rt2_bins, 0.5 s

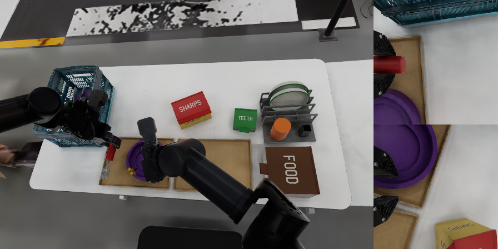R 392 19 45, 38 11 -92, 28 -96 0, 28. L 426 220 66, 1 0 -100, -13 -99 0, 27. Camera 143 -205 858, 41 16 -90, 4 -99 -16

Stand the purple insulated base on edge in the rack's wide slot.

0 131 130 120 128 129 128 255 128 128 128 128 128 128 255
